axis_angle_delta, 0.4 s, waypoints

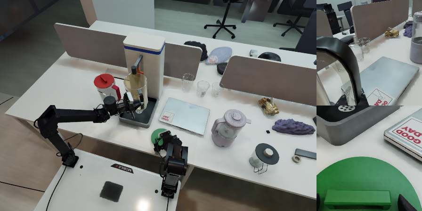R 290 -189 30, 70 58 -42, 64 -77 0, 87. L 370 -38 257, 62 -78 -3, -78 -61 -13, 11. Camera -210 -290 1056, 58 15 -80, 27 -96 1

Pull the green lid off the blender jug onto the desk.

right position: 0.0 0.0 0.0; rotation: 0.13 -0.19 0.97 0.6; gripper: 8.8
left position: 1.1 0.2 0.5; rotation: -0.54 -0.64 0.55 0.8; gripper: 0.0
